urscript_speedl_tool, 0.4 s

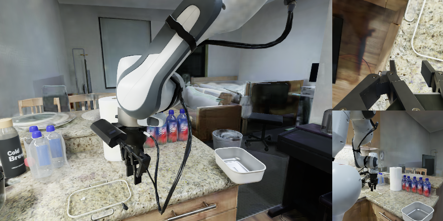R -102 313 468, -6 100 0, -63 -4 77, 42. Camera 414, 0 23 97, 100 2 0

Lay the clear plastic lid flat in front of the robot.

speedl(in_tool([0.113, 0.030, 0.003, 0.02, -0.01, 0.25]), a=5)
rq_move(133)
